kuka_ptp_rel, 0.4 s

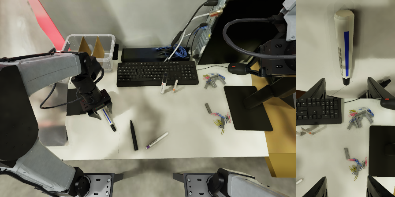R joints -12 78 98 -84 -6 -12, 276 -271 314, 45 1 -89, 2 -100 0, 44. L joints -3 107 69 -68 12 -36, 255 182 51, -29 -19 -94, 56 -83 -1, 45. Camera 53 5 572, 47 0 -88, 0 -100 0

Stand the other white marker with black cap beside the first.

R: PTP_REL {A1 -0.01, A2 -0.24, A3 0.00, A4 0.00, A5 0.00, A6 0.00}
R: GRIP(44.3)
L: PTP_REL {A1 0.32, A2 3.62, A3 -2.80, A4 6.27, A5 -0.08, A6 0.28}
L: GRIP(44.9)
